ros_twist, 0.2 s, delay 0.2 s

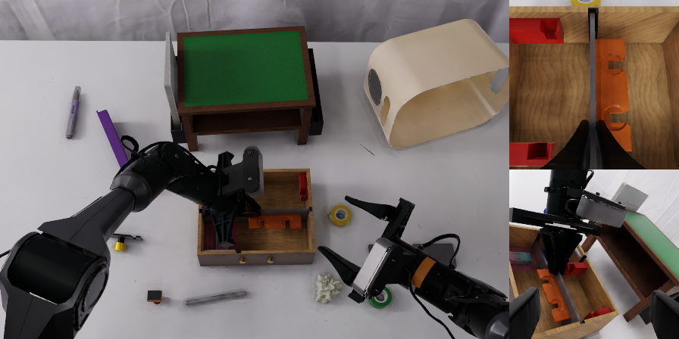R 295 -118 176, 60 76 -25, 75 -43 50, 80. L 368 19 64, 2 -60 -80, -100 -4 0, 4. Camera -9 8 972, 45 1 -89, 2 -100 0

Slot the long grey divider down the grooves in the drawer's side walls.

right_twist: {linear: {x: -0.002, y: -0.017, z: -0.022}, angular: {x: -0.27, y: -0.10, z: -0.15}}
right_gripper: {position: 0.080}
left_twist: {linear: {x: -0.005, y: -0.006, z: 0.004}, angular: {x: -0.02, y: -0.02, z: 0.02}}
left_gripper: {position: 0.017}
